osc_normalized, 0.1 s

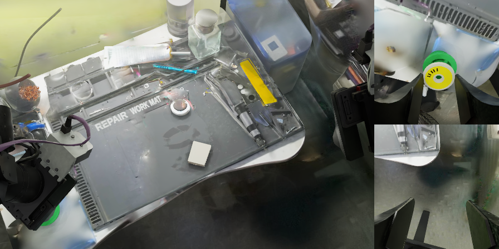R 285 -259 174, 55 15 -83, 26 -97 0, 75. L 254 267 52, 17 -19 -97, -76 -64 0, 45. Camera 53 35 806, 39 -4 -92, -11 -99 0

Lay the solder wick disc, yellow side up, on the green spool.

[0.000, 0.000, 0.000, 0.000, 0.000, 0.000, -0.73, 0.000, 0.001, 0.004, 0.000, 0.000, 0.000, 0.21]
